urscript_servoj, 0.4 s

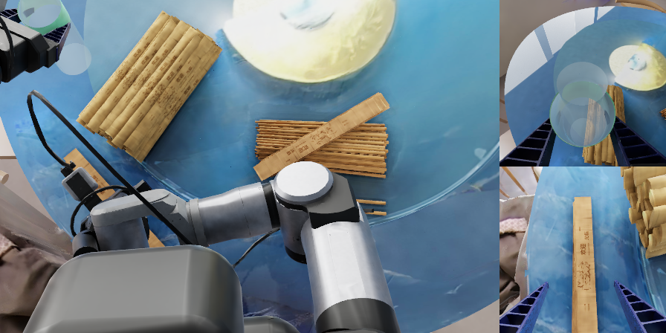R joints -65 -12 79 -97 -29 76 -25, 307 135 27, 40 31 -86, 61 -79 0, 88. L joints -46 60 -19 -109 59 61 73, 547 159 300, 71 -42 -56, -50 -86 0, 61. Camera 96 -105 1084, 24 -2 -97, -9 -100 0
servoj([-1.1363, -0.2079, 1.3741, -1.7015, -0.5000, 1.3305, -0.4406]) # right
rq_move(39) # right
servoj([-0.8105, 1.0501, -0.3282, -1.9079, 1.0343, 1.0668, 1.2779]) # left
rq_move(105) # left

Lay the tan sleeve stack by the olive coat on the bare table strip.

servoj([-1.1364, -0.2015, 1.3788, -1.6600, -0.5017, 1.2976, -0.4539]) # right
rq_move(53) # right
rq_move(144) # left
